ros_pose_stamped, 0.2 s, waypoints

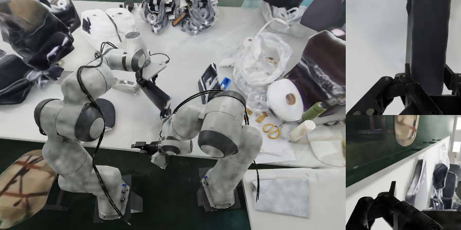R 195 158 129, 17 91 -38, 7 38 92, 87. L 532 39 285, -6 -11 -99, -61 79 -6, 49. Camera -182 -46 1159, 49 -3 -87, -9 -100 -2
right_pose: {position: {x: 0.1952, y: 0.1576, z: 0.1286}, orientation: {x: 0.078, y: 0.828, z: 0.552, w: 0.051}}
right_gripper: {position: 0.0874}
left_pose: {position: {x: 0.5324, y: 0.0393, z: 0.2847}, orientation: {x: 0.320, y: -0.945, z: 0.045, w: 0.044}}
left_gripper: {position: 0.0488}

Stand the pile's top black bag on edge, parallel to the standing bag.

right_pose: {position: {x: 0.1958, y: 0.1582, z: 0.1281}, orientation: {x: 0.079, y: 0.828, z: 0.552, w: 0.050}}
left_pose: {position: {x: 0.5474, y: 0.0057, z: 0.2846}, orientation: {x: 0.242, y: -0.968, z: 0.040, w: 0.061}}
left_gripper: {position: 0.0094}
